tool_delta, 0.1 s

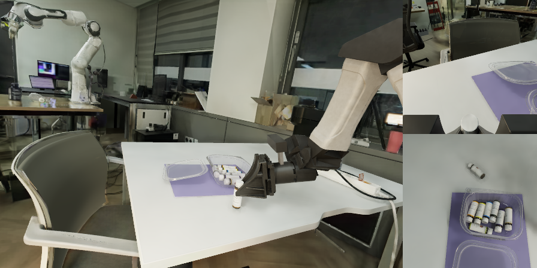R 139 255 507, -96 27 9, 9 -2 100, 20. Camera 307, 2 20 98, 99 -12 0

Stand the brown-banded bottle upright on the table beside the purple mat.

R498495497500502500494
